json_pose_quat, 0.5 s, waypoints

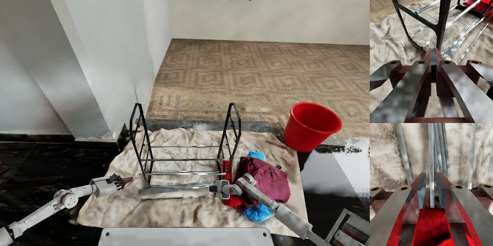R 564 -158 53, 41 17 -89, 91 -5 41, 16. L 554 295 184, 54 -56 -63, -72 -69 0, 0. Base. Camera 113 1 1051, 71 0 -71, 0 -100 0
{"right": {"position": [0.564, -0.158, 0.053], "rotation": [0.088, 0.691, 0.685, 0.212], "gripper": 0.016}, "left": {"position": [0.554, 0.295, 0.184], "rotation": [0.167, 0.831, -0.355, 0.395], "gripper": 0.000}, "base": [0.000, 0.000, 0.000]}

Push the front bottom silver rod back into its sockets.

{"right": {"position": [0.569, -0.157, 0.046], "rotation": [0.088, 0.691, 0.685, 0.214], "gripper": 0.017}, "left": {"position": [0.554, 0.294, 0.183], "rotation": [0.166, 0.829, -0.360, 0.394]}, "base": [0.000, 0.000, -0.001]}
